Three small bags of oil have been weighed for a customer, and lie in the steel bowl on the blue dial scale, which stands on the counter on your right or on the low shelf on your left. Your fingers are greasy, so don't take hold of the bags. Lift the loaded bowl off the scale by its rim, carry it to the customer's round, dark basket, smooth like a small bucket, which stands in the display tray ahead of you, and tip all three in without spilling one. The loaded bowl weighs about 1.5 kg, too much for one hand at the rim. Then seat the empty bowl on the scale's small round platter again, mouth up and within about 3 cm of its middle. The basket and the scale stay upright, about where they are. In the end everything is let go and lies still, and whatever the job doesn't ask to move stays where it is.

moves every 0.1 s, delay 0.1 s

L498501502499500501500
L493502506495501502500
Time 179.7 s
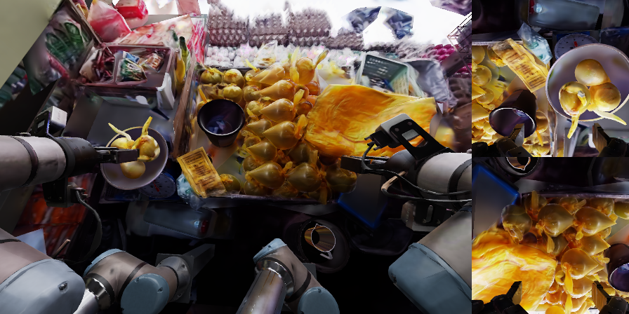C568 R574602288503587549400500506088 L420605298504588547400499509087

L485505513489501504500
L474509520483502505500
L461515528476503506500
L447522534470503504500
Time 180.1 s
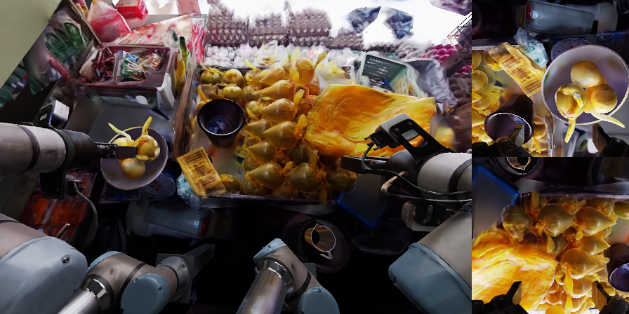C568 R574602288503587549400500506088 L414607302500594535401496511087

L433529538466504500500
L420537539463504495500
L409545537463503490500
L400551532464502484500
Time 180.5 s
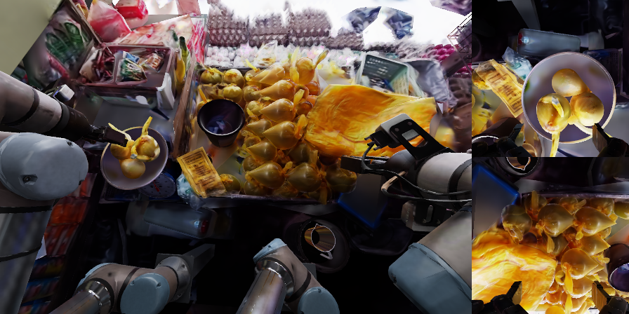C568 R574602288503587549400500506088 L399613310501600510401500514087

L396556524467501480500
L398557516472499477500
L405555508477498477500
L419548503483497479500
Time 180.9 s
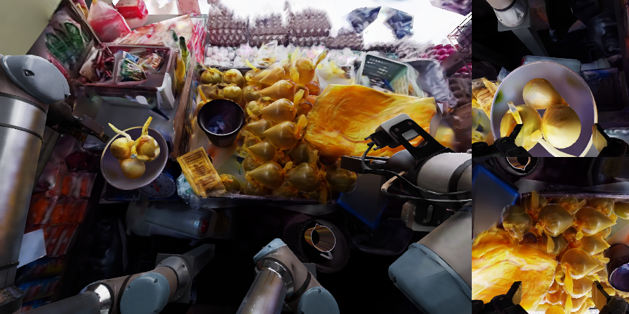C568 R574602288503587549400500506088 L373628316520596481403522511087

L438537500488498484500
L459525499493498489500
L476515499496499493500
L488508499498499496500
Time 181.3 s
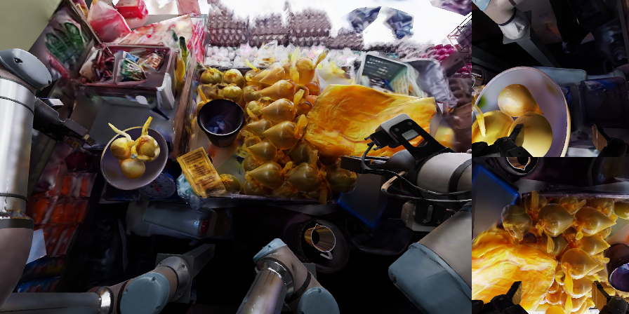C568 R574602288503587549400500506088 L361635316530592474406533508087

L494504499
L497501500
hold
hold
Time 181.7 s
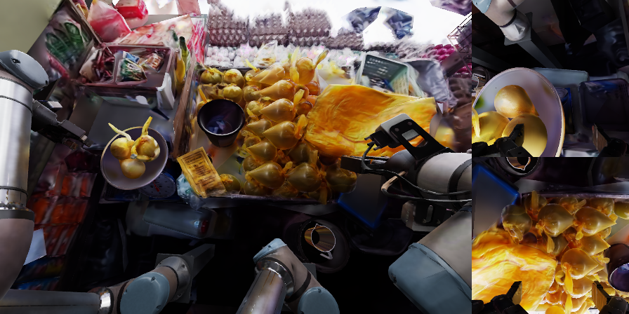C568 R574602288503587549400500506088 L360636316532591473406535507087

hold
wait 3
R497500503500500501500
R490500511500499504500
R478501524499497508500
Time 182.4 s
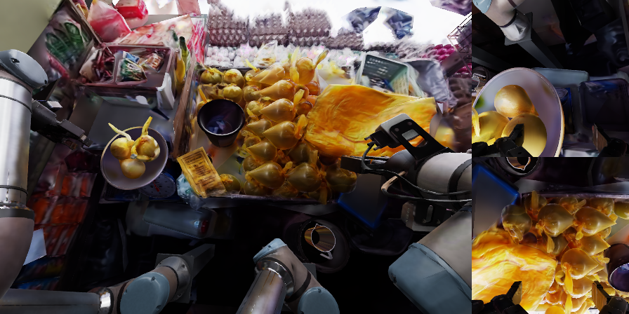C568 R573602289502587549400499506088 L360636316532591473406535507087

R461502540498495513500
R442505554496493518500
R419510566493491523500
R396515573490490526500
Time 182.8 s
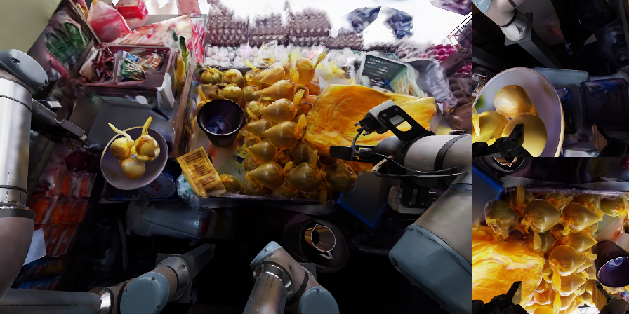C568 R563603298490588547401488502088 L360636316532591473406535507087

R413514558491492521500
R394519558487492522500
R373526554483491522500
R394522541486493517500
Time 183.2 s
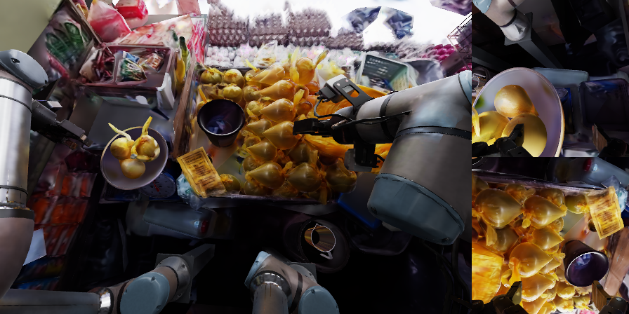C568 R539607313469587538405468497088 L360636316532591473406535507087

R370530538482492518500
R402524525486494513500
R377532520481493513500
R354541510477492513500
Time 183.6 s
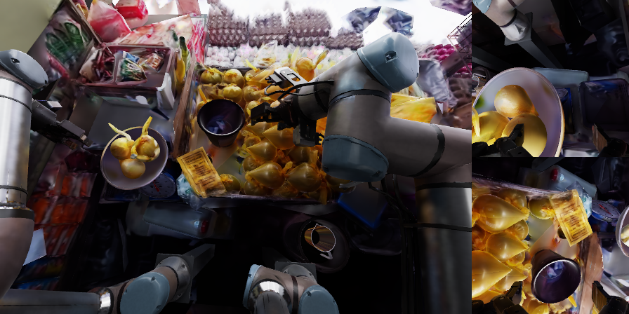C568 R508614322454586521411454497088 L360636316532591473406535507087

R378534505481493510500
R361542494478492509500
R398531492484494506500
R384538482481494505500
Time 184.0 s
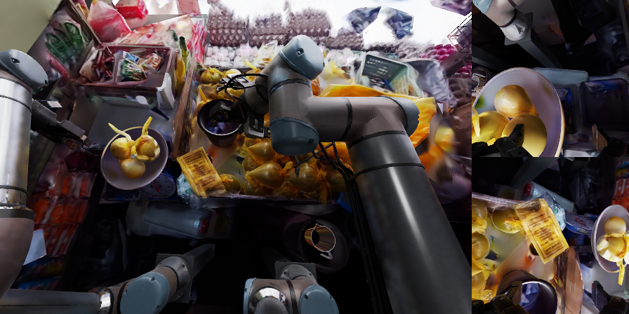C568 R480623323447585505415447500088 L360636316532591473406535507087

R378542473480493503500
R401534476484495502500
R402536470484495501500
R414532469486495500500
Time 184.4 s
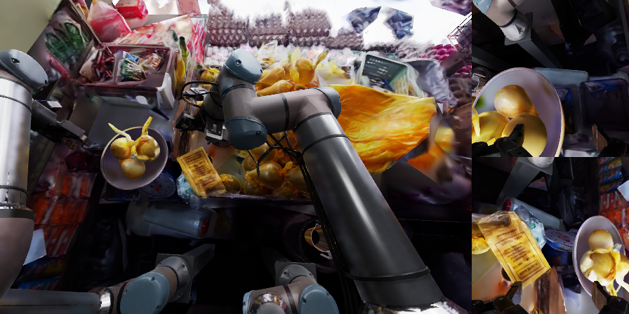C568 R451632316445583488417445504088 L360636316532591473406535507087

R430527472488496500500
R451519480492497500500
R470512487495498500500
R484506493
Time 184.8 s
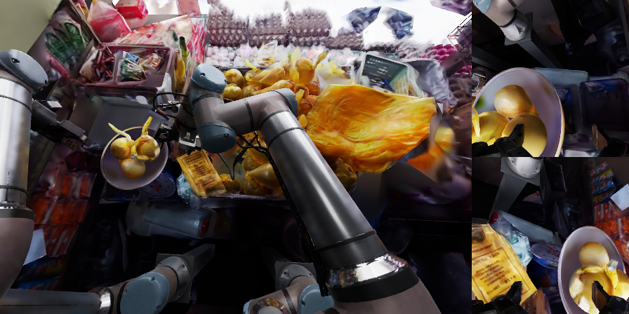C568 R438637311445582481416446506088 L360636316532591473406535507087

R492503497
R496501499
R498500500
hold
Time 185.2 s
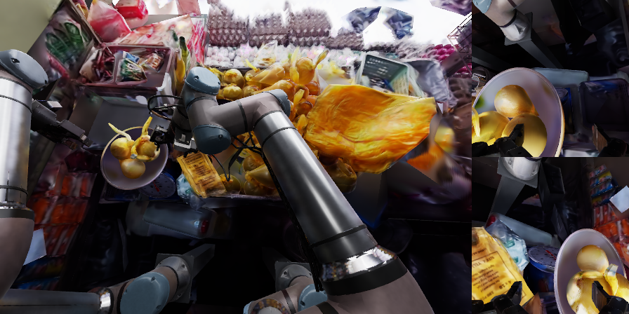C568 R436638310446581480416446506088 L360636316532591473406535507087

hold
hold
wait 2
R497505500500499501460 L500506499499501500460
R494510501499498501460 L499510499499501499460
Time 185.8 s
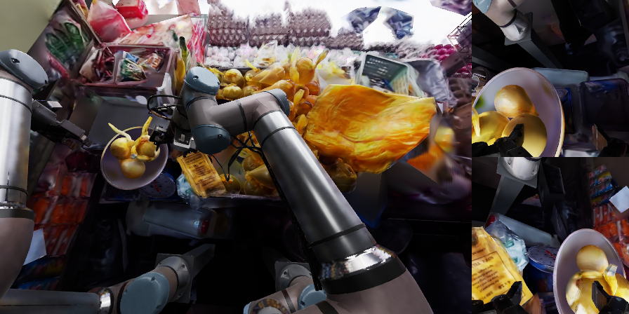C568 R436638310446581479416445506088 L360636316532591473406535507087

R491514501499497501460 L499515498498501499460
R489517501499497501490 L499517498
R489516502499497502460 L499517498498501498460
R490515502499497502469 L499516498498501498466
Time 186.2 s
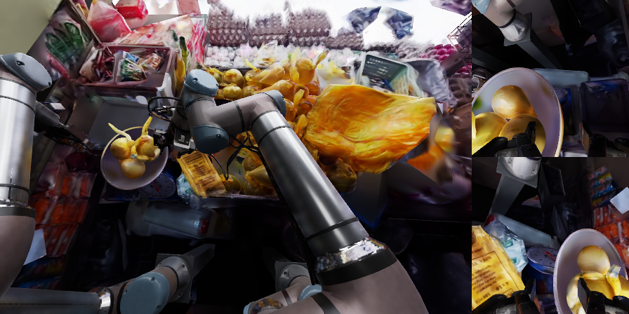C568 R434641310445581477417445505047 L360639316532590472407535507046

R491513502499497502479 L499514498498500498479
R492512501499497501479 L500513499499500498479
R492511501500498501493 L500512499499500498488
R493510501 L501512499
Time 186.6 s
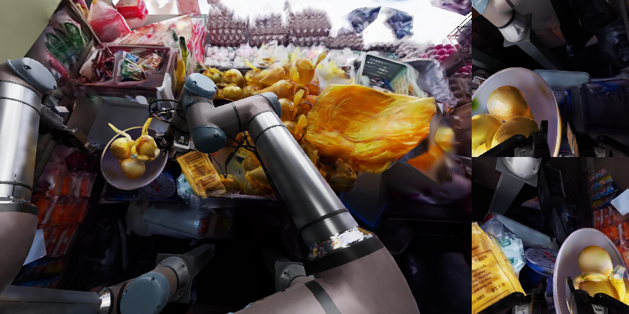C568 R432645311445580475417444503026 L359642315534589471407537507025

R493509501500498500500 L501511499499500498500
R494509501 L502510499
R495509500 L502509499
R495507501 L502508499499500498500
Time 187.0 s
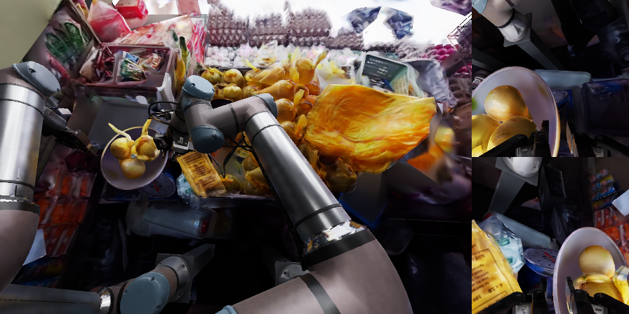C568 R430647311445579475417444502026 L360644315535589470408538507025

R496507501500499501500 L501508499
R496506501 L501507499
R496505501 L501506500
R497505500 L501506500500501499500
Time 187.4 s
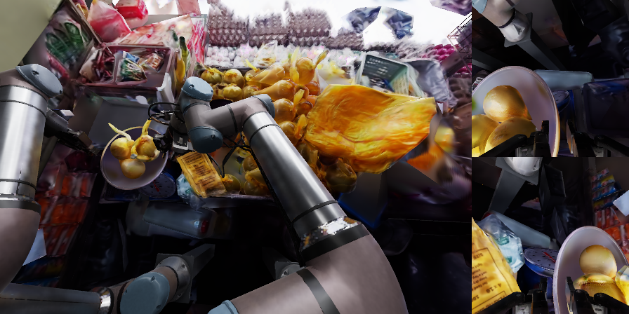C568 R429648311445579474418443502026 L360646315536588470408539507025

R497505500 L501505500
R497505499 L501505500500501499500
R498505499 L501505499
R498505499499499500500 L501505499499500499500
